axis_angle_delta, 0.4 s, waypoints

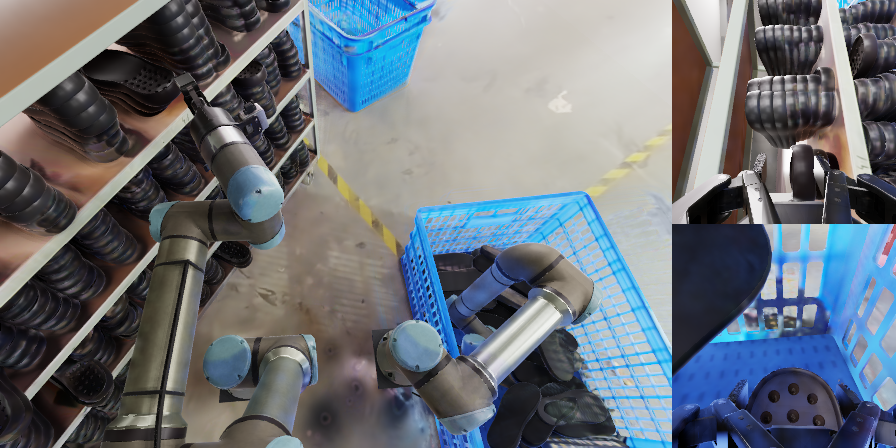R -196 -469 59, -76 5 -65, 8 100 -2, 85. L 434 205 996, 88 47 -8, -5 -8 -100, 50. Camera -117 -40 1452, 47 -2 -88, -8 -100 -2

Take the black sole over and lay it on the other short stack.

right position: 3.5 0.9 10.5; rotation: 0.55 0.81 -0.19 24.4; gripper: 7.5
left position: 0.0 0.0 0.0; rotation: 0.04 -0.97 -0.23 0.1
